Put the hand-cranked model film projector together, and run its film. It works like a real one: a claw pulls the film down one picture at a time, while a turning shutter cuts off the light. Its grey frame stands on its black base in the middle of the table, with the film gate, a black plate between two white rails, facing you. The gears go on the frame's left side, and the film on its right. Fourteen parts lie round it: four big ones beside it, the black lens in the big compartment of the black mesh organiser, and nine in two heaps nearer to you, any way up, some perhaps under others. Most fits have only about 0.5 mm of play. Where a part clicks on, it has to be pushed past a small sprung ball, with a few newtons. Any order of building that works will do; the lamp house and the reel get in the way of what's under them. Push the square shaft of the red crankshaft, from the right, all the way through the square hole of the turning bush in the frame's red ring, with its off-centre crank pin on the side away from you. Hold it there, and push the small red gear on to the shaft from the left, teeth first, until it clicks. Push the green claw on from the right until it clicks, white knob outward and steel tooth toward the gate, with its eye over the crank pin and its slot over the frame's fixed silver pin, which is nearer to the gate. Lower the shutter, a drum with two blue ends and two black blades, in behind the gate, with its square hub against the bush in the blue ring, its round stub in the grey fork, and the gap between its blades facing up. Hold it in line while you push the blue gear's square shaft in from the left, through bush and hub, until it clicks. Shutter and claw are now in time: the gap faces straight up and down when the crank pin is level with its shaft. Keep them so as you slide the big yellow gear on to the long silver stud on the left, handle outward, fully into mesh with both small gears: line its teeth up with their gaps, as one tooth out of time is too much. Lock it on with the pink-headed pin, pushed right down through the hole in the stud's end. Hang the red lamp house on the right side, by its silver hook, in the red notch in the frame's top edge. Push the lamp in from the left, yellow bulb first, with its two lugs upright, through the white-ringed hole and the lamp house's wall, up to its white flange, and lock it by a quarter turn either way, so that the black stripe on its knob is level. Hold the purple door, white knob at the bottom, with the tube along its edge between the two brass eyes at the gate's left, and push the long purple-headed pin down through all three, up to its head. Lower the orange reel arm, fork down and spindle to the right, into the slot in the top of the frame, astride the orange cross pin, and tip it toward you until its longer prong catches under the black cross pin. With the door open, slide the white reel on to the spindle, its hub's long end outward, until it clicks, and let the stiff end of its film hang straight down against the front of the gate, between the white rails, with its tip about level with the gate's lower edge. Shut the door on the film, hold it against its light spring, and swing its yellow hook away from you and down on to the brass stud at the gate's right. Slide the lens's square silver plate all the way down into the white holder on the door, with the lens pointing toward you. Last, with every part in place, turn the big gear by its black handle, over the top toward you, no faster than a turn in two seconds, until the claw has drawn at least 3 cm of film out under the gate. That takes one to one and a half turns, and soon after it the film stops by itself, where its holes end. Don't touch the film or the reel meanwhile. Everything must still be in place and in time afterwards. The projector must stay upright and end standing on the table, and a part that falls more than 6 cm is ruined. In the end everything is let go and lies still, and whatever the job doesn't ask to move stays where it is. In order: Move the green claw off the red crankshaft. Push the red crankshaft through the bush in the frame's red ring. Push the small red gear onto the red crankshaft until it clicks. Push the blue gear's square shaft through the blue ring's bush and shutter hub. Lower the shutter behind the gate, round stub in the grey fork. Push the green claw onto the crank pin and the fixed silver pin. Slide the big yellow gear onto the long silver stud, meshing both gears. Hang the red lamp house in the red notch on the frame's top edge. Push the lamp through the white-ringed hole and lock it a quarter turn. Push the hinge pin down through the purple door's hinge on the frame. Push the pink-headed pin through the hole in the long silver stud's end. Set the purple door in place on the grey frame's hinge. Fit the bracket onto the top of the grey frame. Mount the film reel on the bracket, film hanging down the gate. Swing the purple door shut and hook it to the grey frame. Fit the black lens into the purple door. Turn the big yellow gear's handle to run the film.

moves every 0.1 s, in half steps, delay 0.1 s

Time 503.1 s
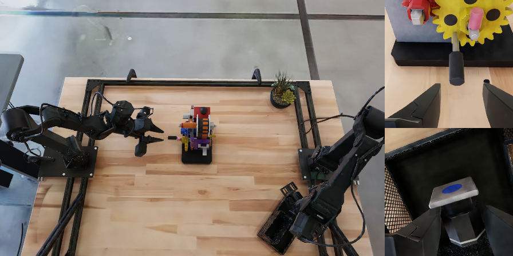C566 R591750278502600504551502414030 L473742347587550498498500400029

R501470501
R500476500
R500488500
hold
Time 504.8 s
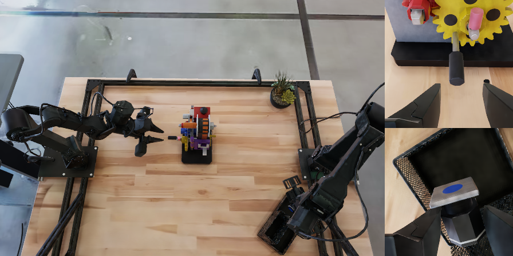C566 R586739280502600504531503405030 L473742347587550498498500400029

R488478513499520501490
R486478515499524501490
R489482512500520500490
R491480510500518500490
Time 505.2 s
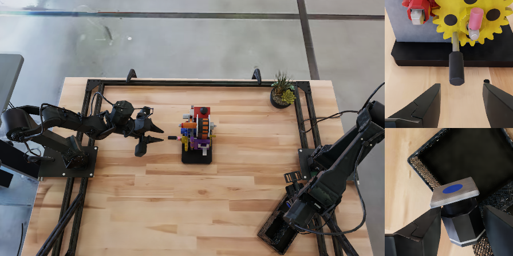C566 R584735282502600503518502402030 L473742347587550498498500400029

R491478513500520500490
R489476515500522500490
R491480513500518500490
R491482513500520500490
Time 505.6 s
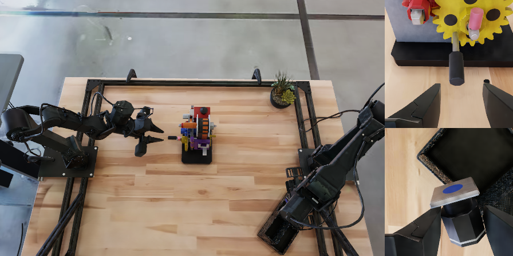C566 R582730285502600503504503400030 L473742347587550498498500400029

R492480514500522500490
R491478516499524501490
R493482513499518501490
R492484512500524500490
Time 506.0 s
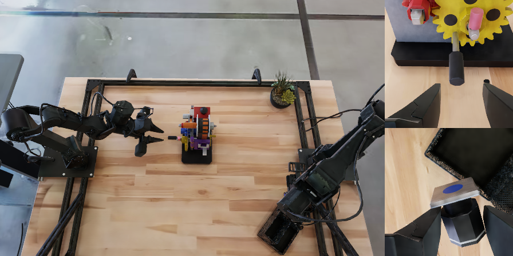C566 R580727287502600502491503400030 L473742347587550498498500400029

R489482512500532500490
R489484509500526500490
R486492503500526500490
R483494501500532500490
